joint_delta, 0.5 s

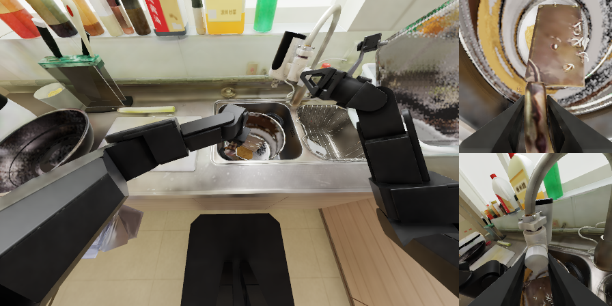R joints -19 34 8 -112 -67 -3 39, 600 -206 398, 81 58 -11, 50 -77 -40, 35. L joints 52 -12 -78 85 54 42 -85, 542 1 145, 4 -3 -100, -45 -89 1, 36. Torso joints 88. Base. Camera 219 24 615, 50 1 -86, -1 -100 -1

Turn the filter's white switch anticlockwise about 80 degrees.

R480569548523689656421495 L528506450468573505558516 B500500500
